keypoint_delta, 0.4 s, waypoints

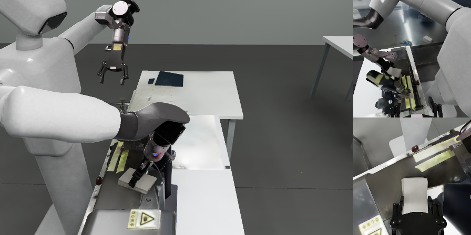R -123 619 609, -39 90 21, 46 0 89, 61. L -227 389 846, -14 71 -69, -98 0 20, 70. Camera 790, 0 54 84, 100 0 0

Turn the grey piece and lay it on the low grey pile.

R499485500499501491508500508 L500500500496500501505500499
